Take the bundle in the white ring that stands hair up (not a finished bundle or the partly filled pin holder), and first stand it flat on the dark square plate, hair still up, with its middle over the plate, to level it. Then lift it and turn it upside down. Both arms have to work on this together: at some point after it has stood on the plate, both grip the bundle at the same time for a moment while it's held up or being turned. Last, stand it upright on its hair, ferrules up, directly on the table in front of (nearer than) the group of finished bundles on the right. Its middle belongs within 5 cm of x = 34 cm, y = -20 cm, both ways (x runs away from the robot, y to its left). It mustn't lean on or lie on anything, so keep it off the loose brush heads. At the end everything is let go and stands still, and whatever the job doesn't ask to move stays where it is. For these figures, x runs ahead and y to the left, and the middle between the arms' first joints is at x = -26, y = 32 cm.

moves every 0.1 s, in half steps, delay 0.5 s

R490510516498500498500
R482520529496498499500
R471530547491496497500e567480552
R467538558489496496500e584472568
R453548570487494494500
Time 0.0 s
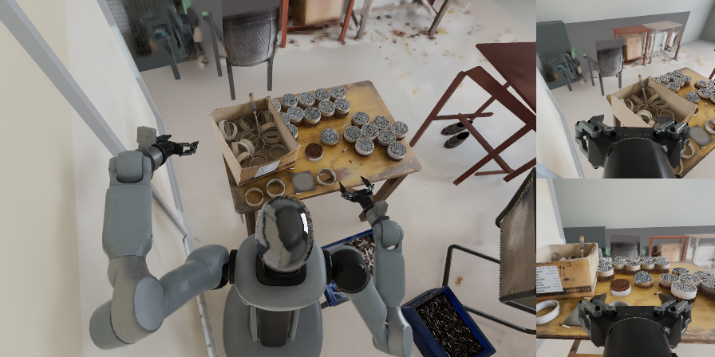C561 R588778408474527593596498528101e608784252 L430706405521560577596501472101e433654259

R448554581485494494500
R449550585487494496500e562486624
R452548583487494496500e556476623
R461548571489494494500
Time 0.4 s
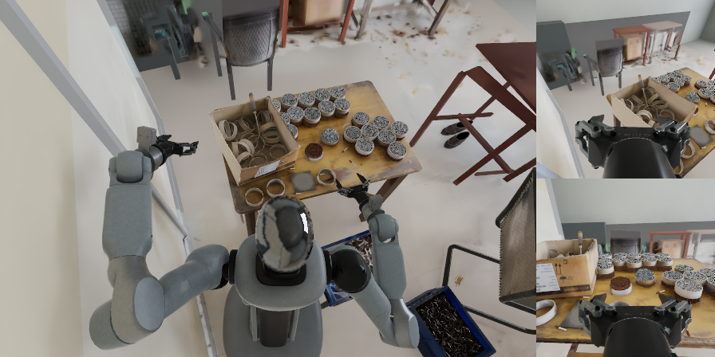C561 R583783417473532591596497529101e616783262 L430706405521560577596501472101e433654259

R463540563491496495500
R472532551491498495500e513492579
R475526545491498497500e517480570
R492512526
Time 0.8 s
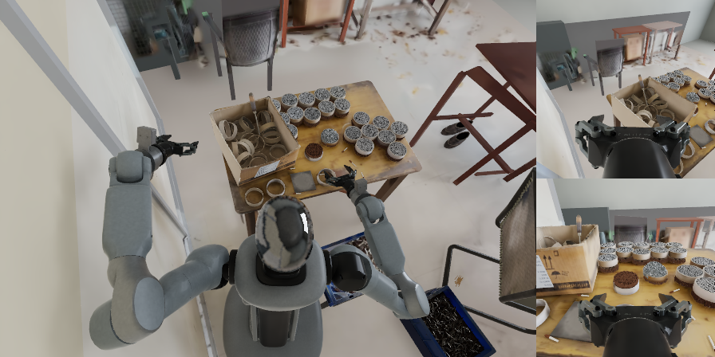C561 R573794433471542586594497533101e627782283 L430706405521560577596501472101e433654259

R497506509
hold
hold
hold
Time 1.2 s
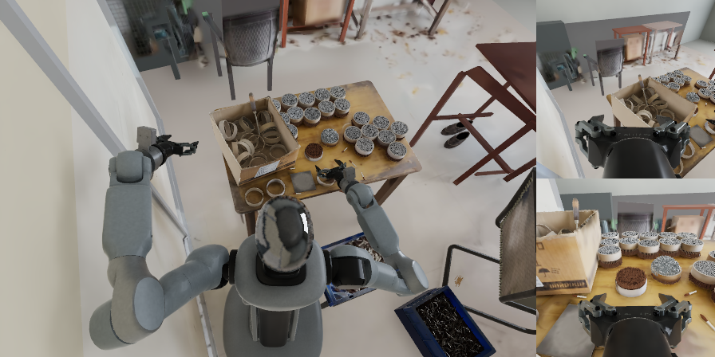C561 R566801444471548583593497535101e630781298 L430706405521560577596501472101e433654259

hold
R492514524
R481528548496500499500
R474538563493500497500e486504575
R473536569e489496581
R479530560498500498500 Le513494504
R482528552 Le513494504
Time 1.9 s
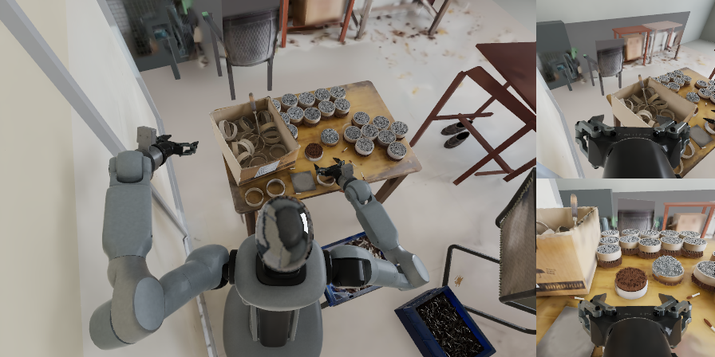C561 R565803446471549582593496535101e630780305 L430706405521560577596501472101e433654259

R484520541498500498500e493490548
R487518534e503478542
R493512530
R494512523
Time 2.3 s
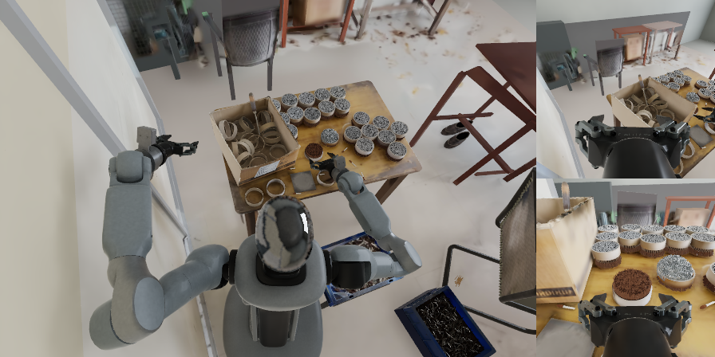C561 R560810459471552581593496536101e627781317 L430706405522560577596501472101e433653259

R492506513500500502460e503488516
R495500505500500502460e508486509
R504500501500500498460
R502500500500500498460
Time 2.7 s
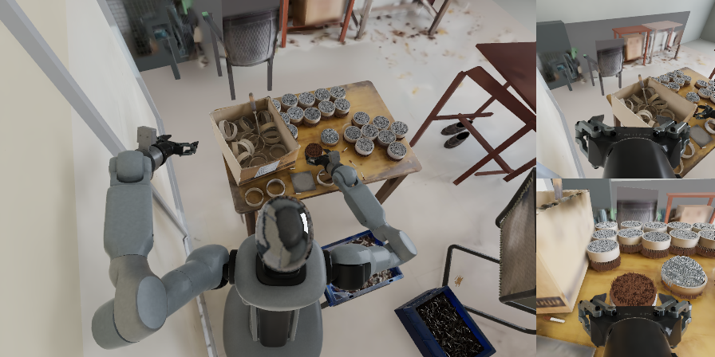C561 R558814466472553580593496535101e625780325 L430706405521561577596501473101e434653259

R502500500500500500460
R502500500500500500460
R500486500 L518512499500502500500
R500472498 L536526500498504500500
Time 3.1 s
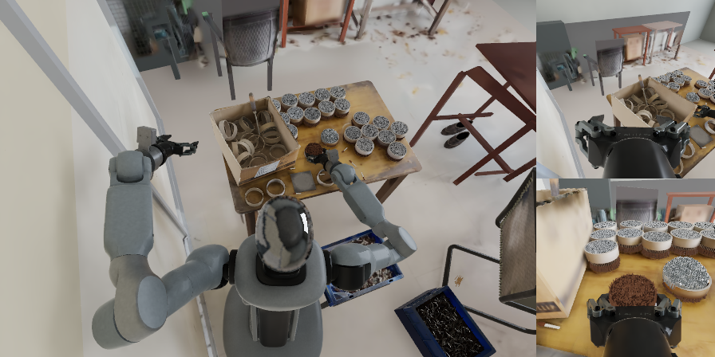C561 R556814467471553580593497536082e625779327 L430706405521560577596501472101e435653259

R498450490e523468504 L561542498496508503500
R495436483502502502490e531458501 L572550497498510502500
R489442447504506499490 L586562494496512503500
R478456412502508500490 L594570495496514503500e480498515
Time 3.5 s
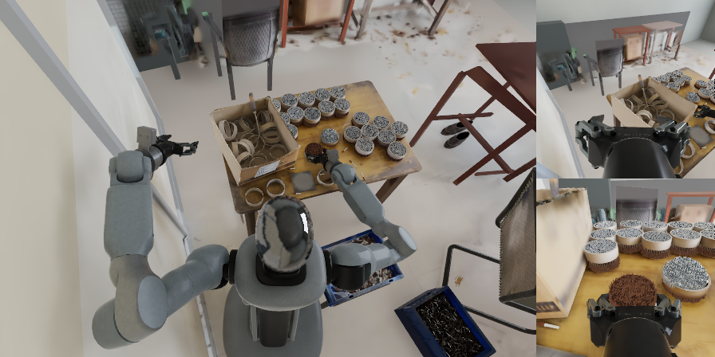C561 R557814467472554580593496536082e626777328 L431707405522560577596501472101e435653260

R466476386500508500490 L598570494496514503500e469500521
R461482381502510502490e530476449 L600570494496514501500
R447494387500508502490e523478466 L600570494496514503500
R439502398500506500490 L598570492494514503500
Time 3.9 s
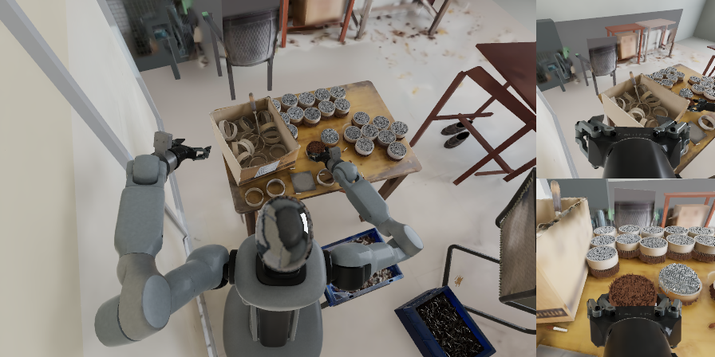C561 R558805463475553581595496532082e630773325 L445716405526561575594501467101e435652261

R439510421500504502490 L596570493494514503500e474488563
R443518436500502502490 L596568493496514503500e465490572
R463526459500502502490e493508505 L600566492496516501500
R471534470e499500508 L598568492496516503500
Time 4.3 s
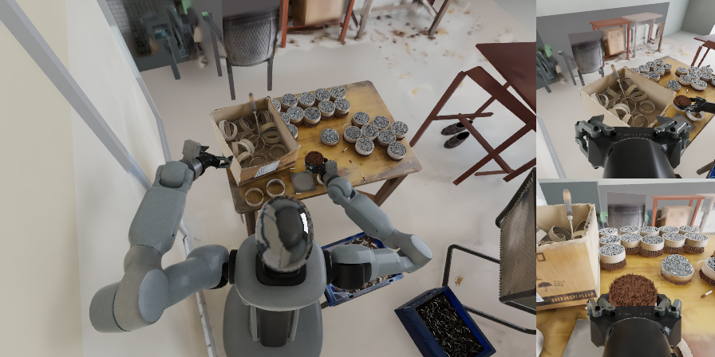C561 R553802441483553583597495523082e633772317 L464730404531563571591502458101e432650268

R488530486500502500490 L588562494496512503500e493490596
R493528493 L582558491496512503500e483500598
R493526497 L572544495498512500500
R498524498e503494504 L560538494498508500500
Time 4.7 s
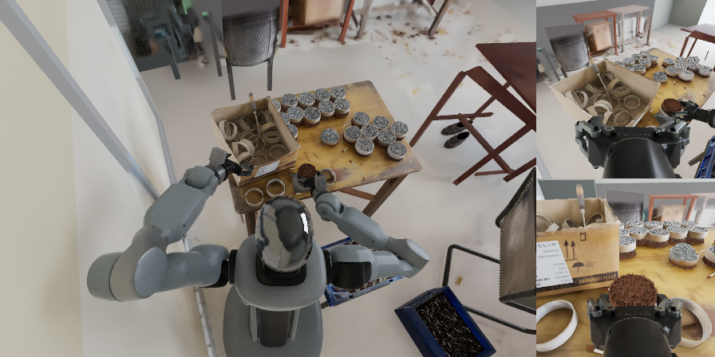C561 R544805429485553583598496520082e632774314 L481741404536565567587502451101e430647280

R498512498e505492505 L532520497e491506544
L512504498e477510518
L504496499
hold
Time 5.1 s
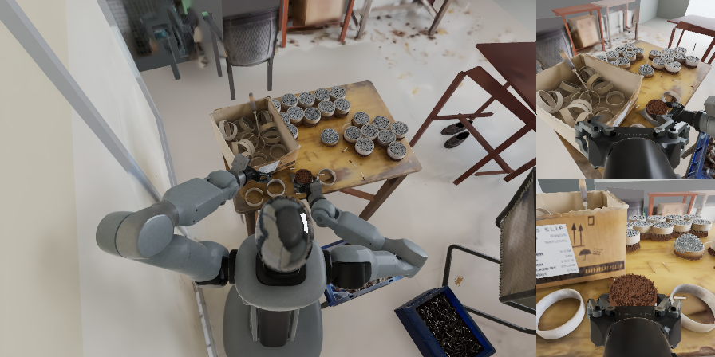C561 R542812426486553584598496519082e632775315 L500755403541567562582502443101e429645300

hold
hold
hold
hold
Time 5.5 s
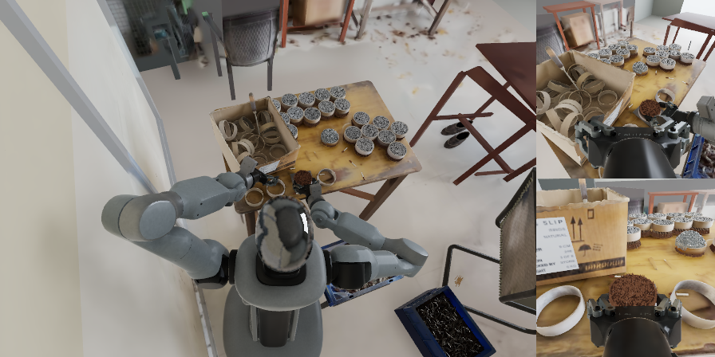C561 R542813426486553584598497519082e632774315 L504758403542567561581502442101e429645307

R500502500500500500520 L504506501
R500500500500500500520 L509514503500502502500
R500500500500500500517 L512520502e480512540
R498498500500500500506 L514520502500504500500e473518545
R502486486 L520524501
R505474471e519474493 L519528503500502500500
R508460450e529460481 L523538502498504502500
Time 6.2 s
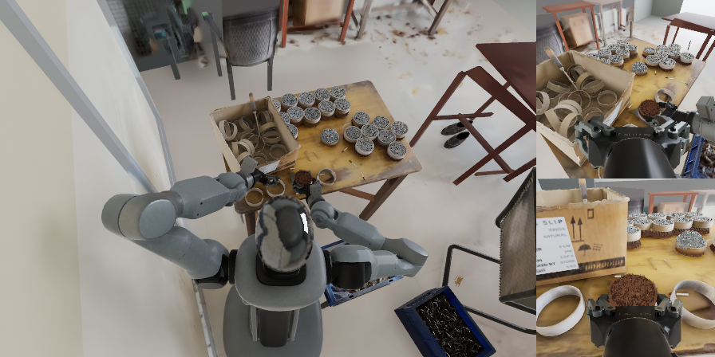C561 R542814426486553584598496519095e632774315 L505759403542568561581502441101e428646310

R508452438 L527542504e499522569
R531440440508488509500 L531550505498506502500e497530583
R554432447513478516500 L539554504498508500500
R585452484519470517500 L539558506500506500500
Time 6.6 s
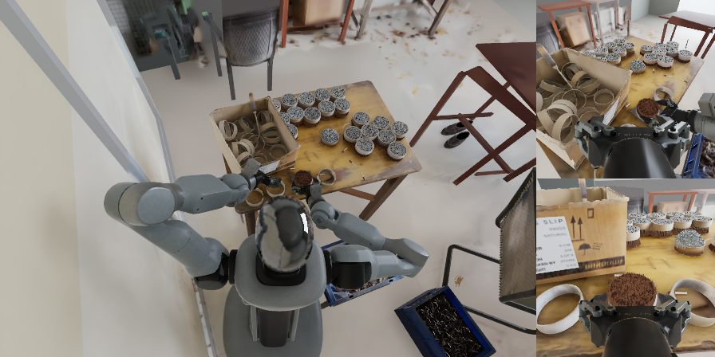C561 R543812423486554583598496518100e635770313 L508764403543568560580502440101e427648319

R585472515522464523500 L539560506498506500500e526538587
R609488535522466521500 L539562504498506502500e518548584
R615492536522468521500 L540560508498506500500
R612492539522468521500 L539556504498508500500
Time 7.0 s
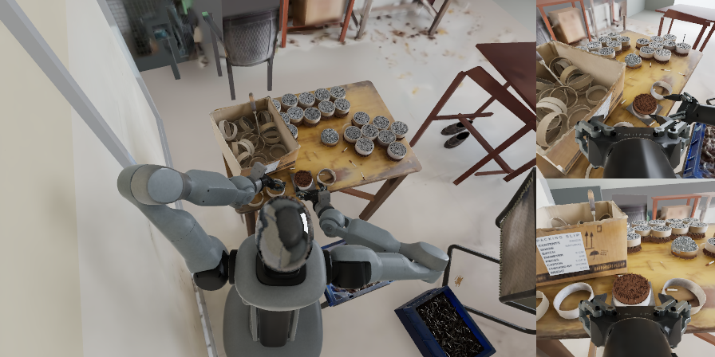C561 R549800412476548585596502526100e643749305 L514774404545569557577503437101e430653334

R612492541522468521500 L535552506498506502500
R609486545522470523500 L532546507e505554558
R607482548524470524500 L530542507500504500500e489562556
R596484543520474521500 L525536504
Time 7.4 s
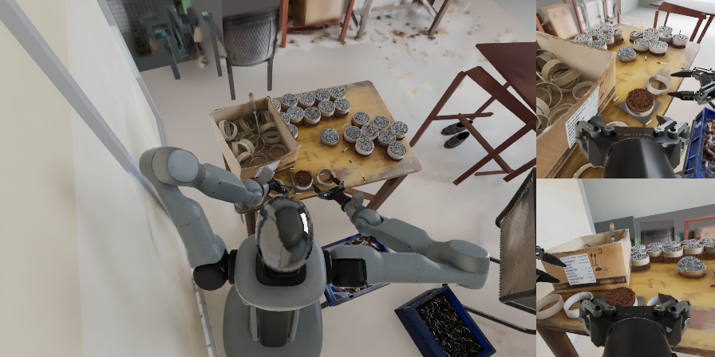C561 R563792415444525579583514554100e648720298 L522787405546570554575502433101e436661350

R588486543517480518500 L523532504500504500500
R555486530512492510500e479580522 L514518502e495528521
R526496520e490534502 L505504503e483518509
R504500501
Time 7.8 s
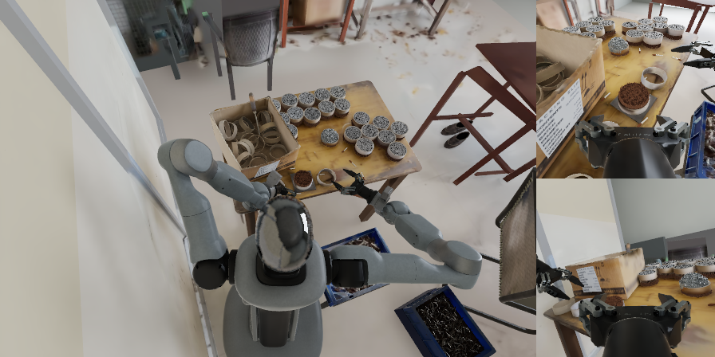C561 R580788420422502562561517577100e647734300 L528797406548571552572503431101e441669362

hold
hold
hold
hold
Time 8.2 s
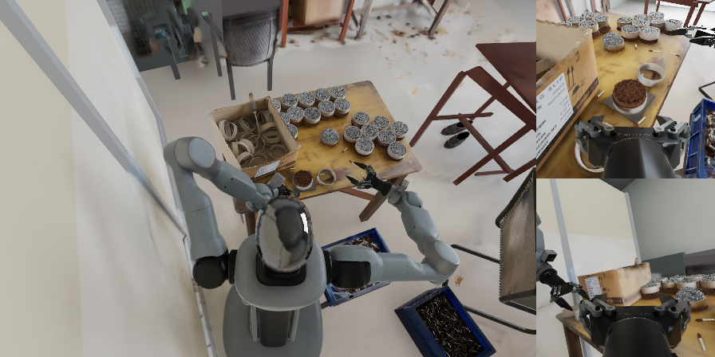C561 R591786425417491555553516583100e644752305 L531801407548571551571503429101e440676367

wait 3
L517514516
L536528533
L545536541e513562542
L548536547e503572542
L540528544
L535520541
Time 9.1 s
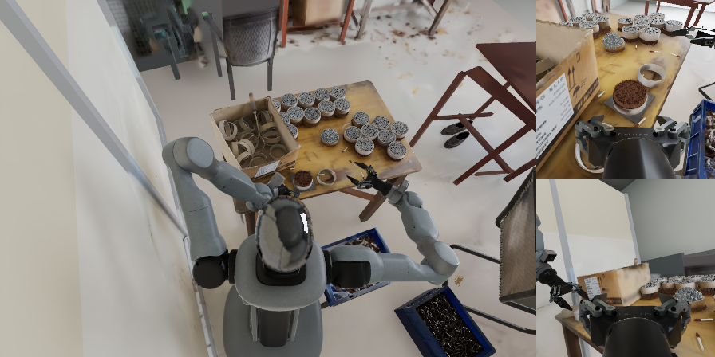C561 R591786425417491555553516583100e644752305 L532802408549571551571503429101e440679369

L529518530e495548521
L524516524e485554521
L518510523
L518506521
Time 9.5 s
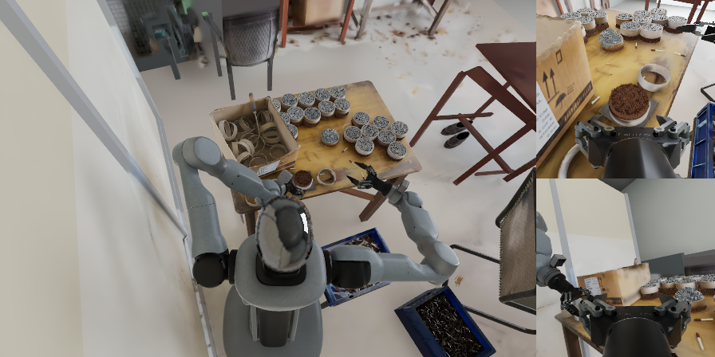C561 R591786425417491555553516583100e644752305 L540809415548571551571502429101e443688375

L509506509500500500460e493524507
L504504499500500500460e486520504
L500500500500500500460
L500502498498500500460
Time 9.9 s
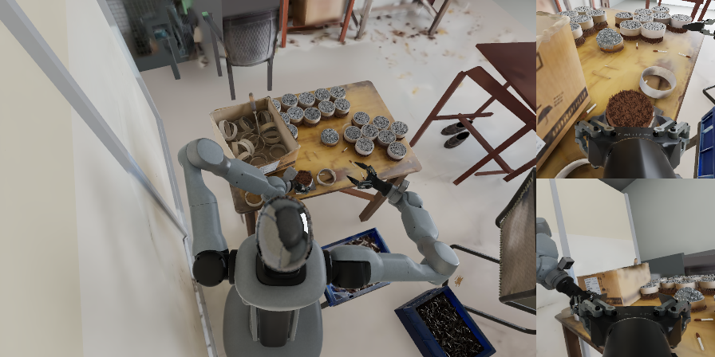C561 R591786425417491555553516583100e644752305 L546812421548571551571503430101e443697379

L500502498498500500460
L500502498500500500460
R498494500503502504500 L500486498
R498488498507504507500 L500472498
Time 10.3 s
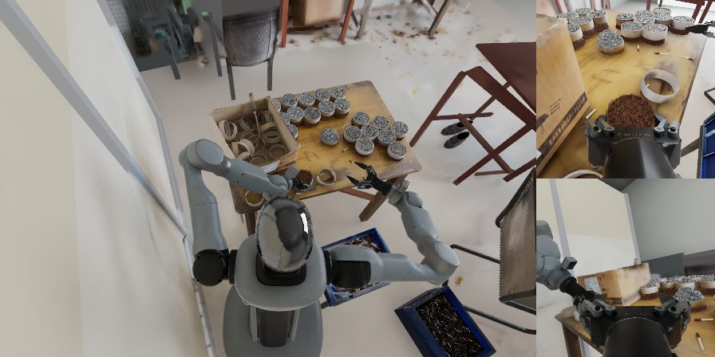C561 R591786425417491555553516583100e644752305 L547813423548571552571503430081e443700380

R497482496510506511500 L504448501499500496490e464490490
R497480494510506513500 L509436503497502494490e455492487
R493474493512508514500 L520416501489504483490
R493470493515508518500 L532402499483506472490
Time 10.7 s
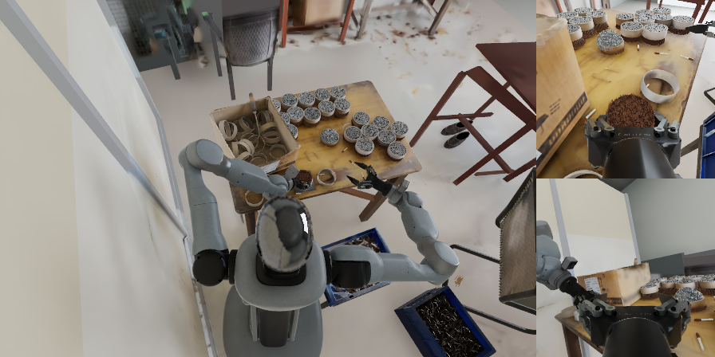C561 R591786424417490555553515583100e644753305 L547813422548571551571503429081e441699380

R491464491520510521500 L539402504480508465490
R490460489522512525500 L543412503475510459490
R490458487523512527500e476560476 L546414507475510457490
R490458487522510525500e467574473 L544416509475510459490e475520496
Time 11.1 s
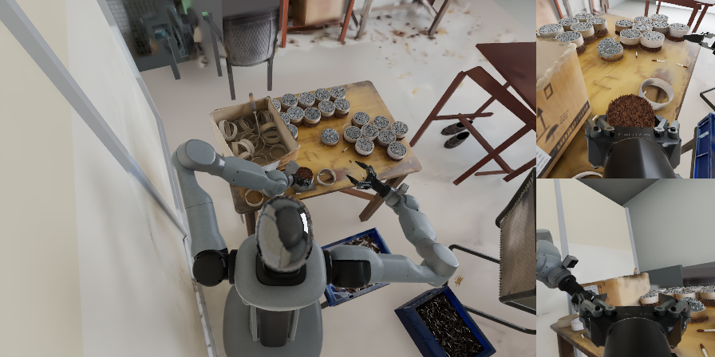C561 R590781423421478558556513582100e644754303 L549801421553571547569496428081e434698377

R492456487523512527500 L544416507473510460490e486522500
R494454489524514526500 L542416509473508460490
R492456487524512526500 L544416509475508457490
R492456487522512525500e437588484 L546414507475510457490
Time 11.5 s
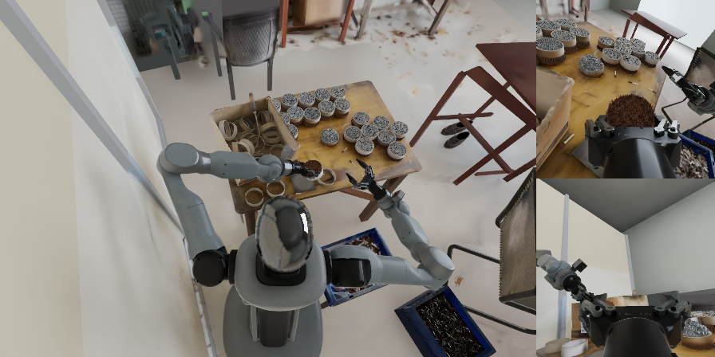C561 R589772421431457558561510579100e641761301 L558782420574560530558465427081e424699374

R492456489522512525500e426594481 L544416507473510458490
R500456490523512527500 L546416507473510460490
R496460490522510521500 L545418503475510459490e532544521
R497462492519510519500e430562505 L545414503475510457490
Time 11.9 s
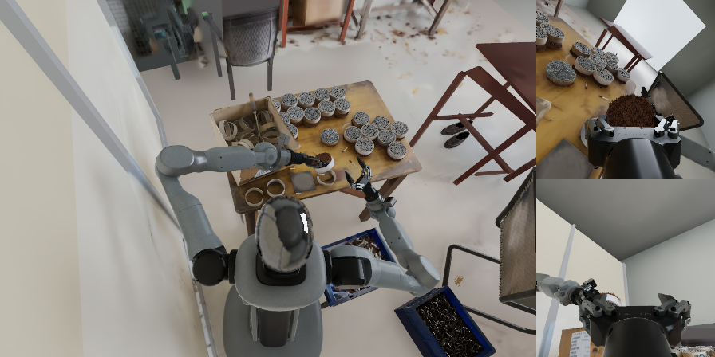C561 R588763418446435554566508575100e633776297 L567765420591539513537436433081e422706375

R497468494515508518500e423562502 L541426504476510463490
R501472496513508516500 L537432504479510467490
R501476496512506512500 L531442505483506472490e530558511
R499476496510504511500e441538509 L525452504486504478490e524560508
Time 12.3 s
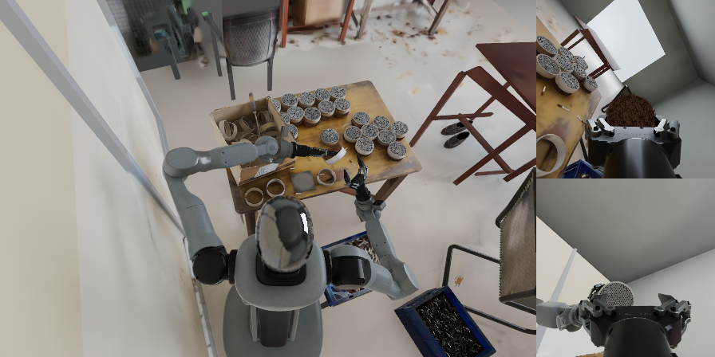C561 R586755415462420546570508571100e620790295 L576748420599511500509417446081e425715378

R500486500505502507500e452530504 L512470502492504487490
R508492501 L504484501499502494490
R506498501 L501494504
L502496500
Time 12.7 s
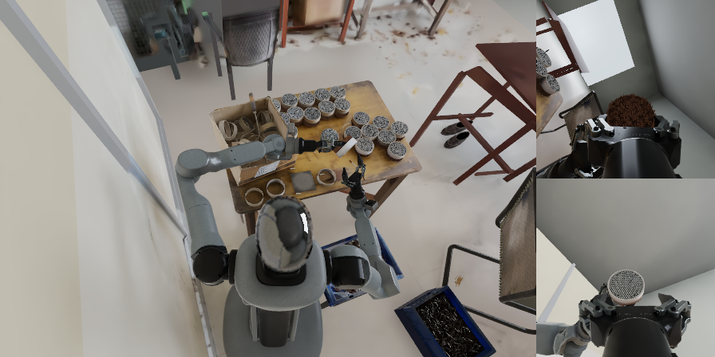C561 R586750414473412540573509568100e609800296 L583735420599487493485410460081e432724382

R502498502 L502494500
R502498502 L502494500
R502498502 L502496500
hold
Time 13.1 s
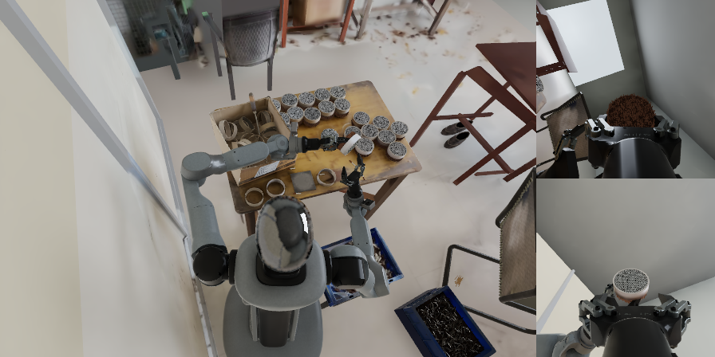C561 R585748413476411538573509568100e603803297 L585733420598482492480409463081e434730383

hold
hold
hold
R495476509
R488452516
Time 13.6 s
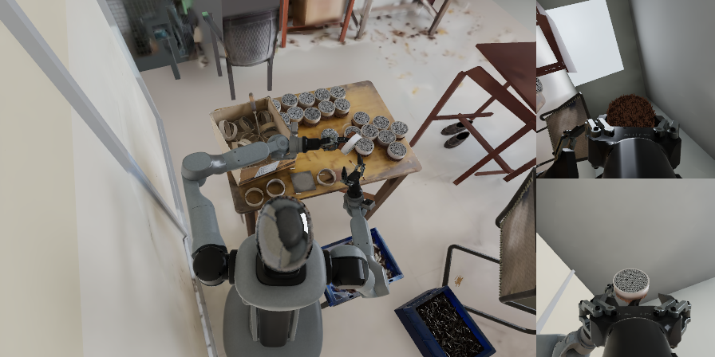C561 R586748413477410538573509568100e603803298 L585732420598481492480409463081e434730383

R480436513504500499500e470516517
R480438513e453524520
R492444511505500505500
R493450507
R491462508
R489468506e458518513
R491472506e447522512
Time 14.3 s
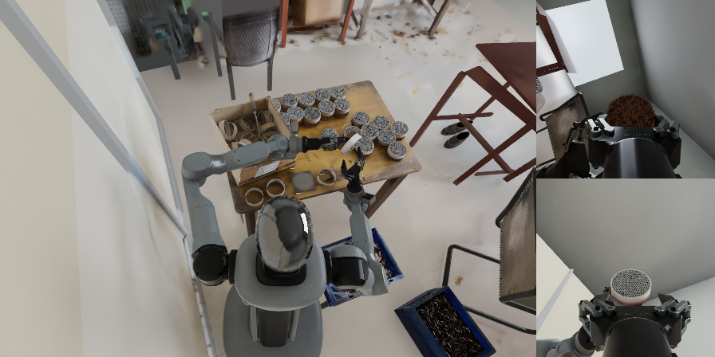C561 R583740417476411538573509567100e602804299 L585732420598481492480409463081e434730383

R501474504
R500484502500500500460
R496494499500500500460
R498500498500500500460e490504500
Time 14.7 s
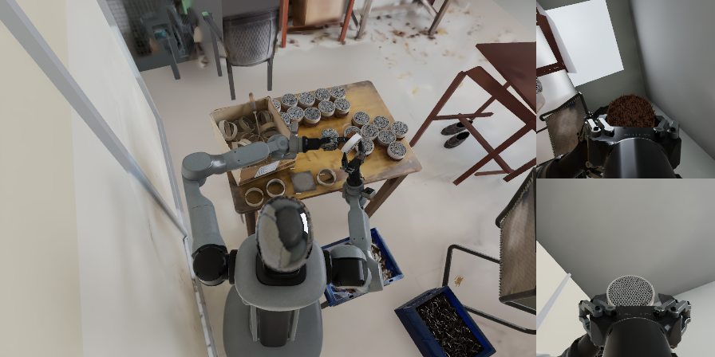C561 R581730419477410537573509568100e598806303 L585732420598481492480409463081e434730383

R500500500500500500460 L499502496
R500500500500500500460 L499502496
R500500500500500500460
hold
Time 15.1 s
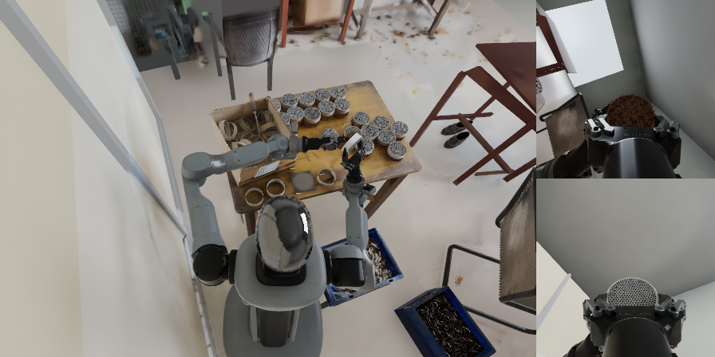C561 R581727420478410537573509568089e593808304 L585732421598481493479410463081e434730383

hold
hold
hold
hold
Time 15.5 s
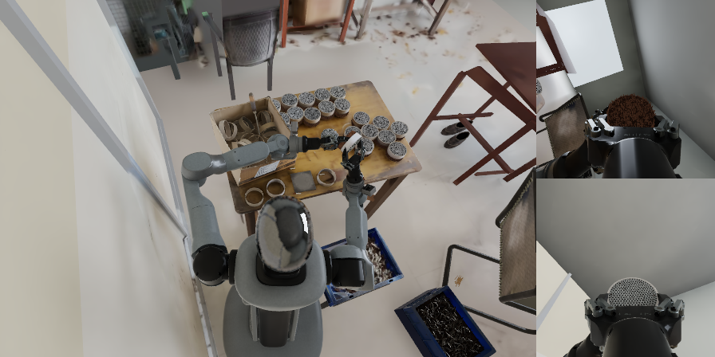C561 R581727420478410536573509568088e592808304 L585732420598481493479410463081e434730383

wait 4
L500502500500500500521
L500502500500500500521
L500502500500500500519
L499500508500498500507
L499500508
L499500506
hold
hold
